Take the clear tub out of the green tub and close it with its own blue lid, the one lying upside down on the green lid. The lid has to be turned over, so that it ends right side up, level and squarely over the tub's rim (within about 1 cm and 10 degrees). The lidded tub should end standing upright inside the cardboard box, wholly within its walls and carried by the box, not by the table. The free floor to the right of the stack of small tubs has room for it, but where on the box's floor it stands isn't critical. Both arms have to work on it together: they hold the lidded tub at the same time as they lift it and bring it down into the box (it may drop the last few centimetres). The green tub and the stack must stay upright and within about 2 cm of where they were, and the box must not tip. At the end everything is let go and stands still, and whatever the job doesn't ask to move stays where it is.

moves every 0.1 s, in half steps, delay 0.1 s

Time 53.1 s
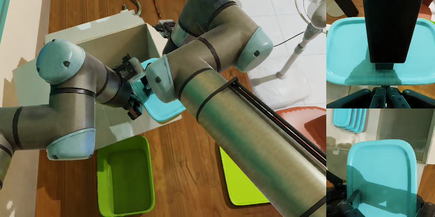C566 R497662337465592480579540545084 L484666330535592519550499413000

R472500522500494500500 L482496525500496498500
R477498518 L486496521502496500500
R477498518500494500500 L486496521500496500500
R475500518500494502500 L486496521502496500500
R472500522500492502500 L482496525500496498500
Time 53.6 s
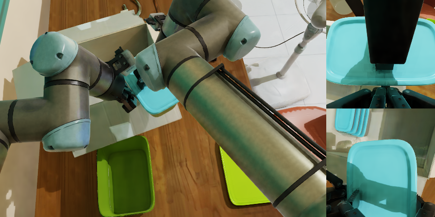C566 R492662342466592479578540548084 L480666334534592520553499415000

R472500522500494502500 L484496525502494498500
R472500522498494500500 L484496525
R472500522498494500500 L484496525502494498500
R475500518 L484496521
R475500518500494502500 L486496521500496498500
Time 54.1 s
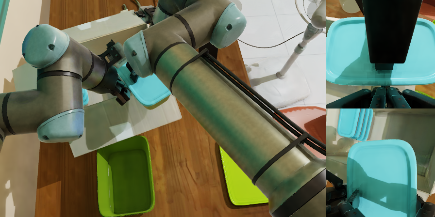C566 R487662348467592477576540552084 L475666339533592522556499417000

R475500518 L486496521500496500500
R472500522500494500500 L484496525
R472500522500494500500 L482496525502494500500
R472500522500494500500 L482496527
R472500520498494502500 L482496525502494498500
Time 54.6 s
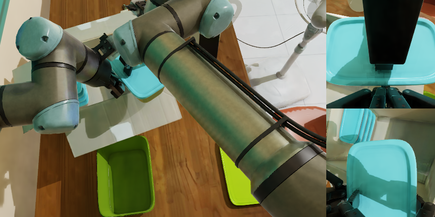C566 R483662353468592476574540555084 L471666344532592523559499420000

R475500516 L486496521
R475500516498494502500 L486496521500496498500
R475500518500494500500 L486494523500496500500
R470500522500494500500 L482496525500494500500
R470500522500494500500 L482496525
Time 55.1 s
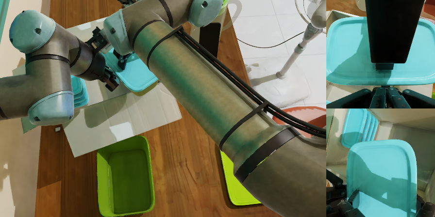C566 R478662358469592475572540557084 L467666349531592524562499422000

R472502520498494500500 L484496525502496498500
R475500518498494502500 L486496523
R477502516500494500500 L486496521502496498500
R481500511 L493496516
R483500509 L493496514
